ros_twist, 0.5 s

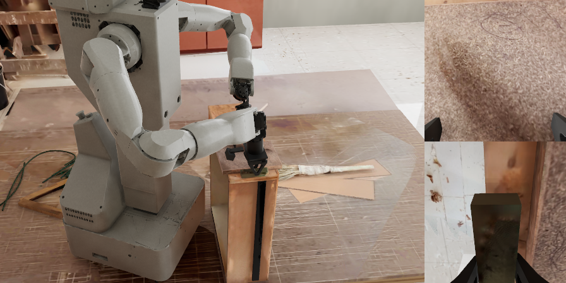R 496 -90 634, 6 3 -100, -47 88 0, 29. L 424 41 638, 29 -55 -78, -89 -45 -1, 89. Camera 800 -1386 1663, -28 78 -56, 94 34 0

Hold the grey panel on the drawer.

right_twist: {linear: {x: 0.001, y: 0.002, z: -0.010}, angular: {x: 0.00, y: 0.00, z: 0.00}}
right_gripper: {position: 0.015}
left_twist: {linear: {x: 0.000, y: 0.001, z: -0.002}, angular: {x: 0.00, y: 0.00, z: 0.01}}
left_gripper: {position: 0.089}
